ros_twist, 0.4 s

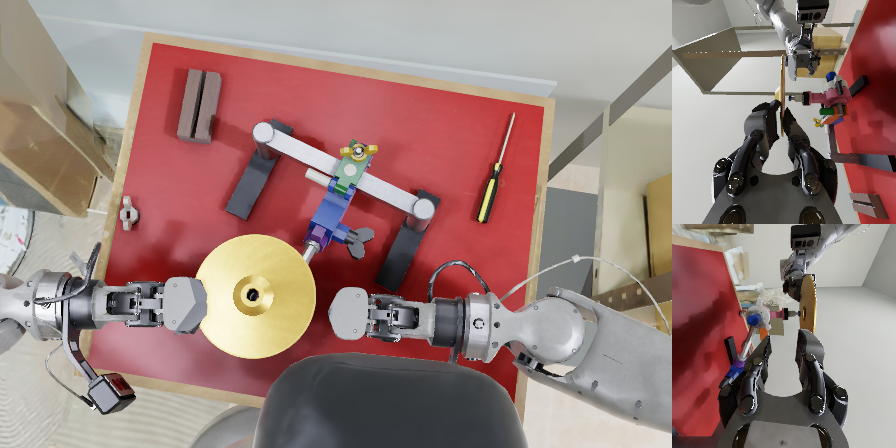R 247 35 214, -6 100 -1, 0 1 100, 35. L 235 188 255, 12 -99 5, 3 -5 -100, 4. Camera 179 26 1255, 16 2 -99, 13 -99 0

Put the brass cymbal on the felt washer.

right_twist: {linear: {x: 0.000, y: 0.000, z: 0.000}, angular: {x: 0.00, y: 0.00, z: 0.00}}
right_gripper: {position: 0.036}
left_twist: {linear: {x: 0.001, y: -0.003, z: -0.041}, angular: {x: 0.00, y: 0.00, z: 0.00}}
left_gripper: {position: 0.000}
